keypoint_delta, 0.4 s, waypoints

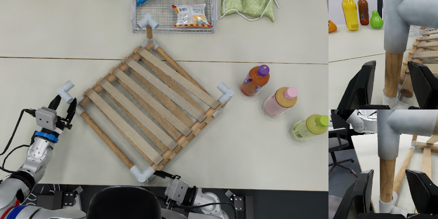R -45 851 38, -93 8 36, 37 1 93, 39. L -279 855 267, 33 9 94, 94 0 -33, 39. Camera 947, 0 96 26, 100 0 0

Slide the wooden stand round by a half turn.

R501502501514502534493502478 L497503496481502504533503488
